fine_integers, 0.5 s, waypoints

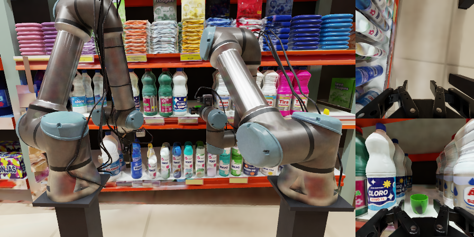R 554 -72 635, 98 17 -6, 17 -99 0, 77. L 369 288 397, -1 -2 -100, -99 -13 1, 61. Camera -553 -1 866, 97 5 -25, 4 -100 -2
55371,-7200,63488,-21945,-1896,-20714,7654,36921,28817,39746,23442,-20585,69,6087

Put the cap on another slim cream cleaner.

59624,-6777,62400,-21972,-1817,-20652,7597,36934,28792,39723,23362,-20623,103,6102
